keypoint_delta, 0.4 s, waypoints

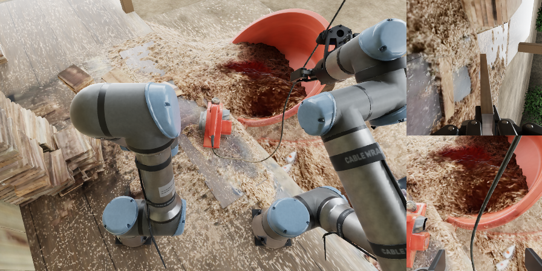R 346 509 522, 0 86 52, 100 0 -1, 88. L -179 781 708, -20 47 86, -24 -87 42, 14. Camera 926, 1 85 52, 100 -1 0

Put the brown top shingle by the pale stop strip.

L520517487520516495514492505
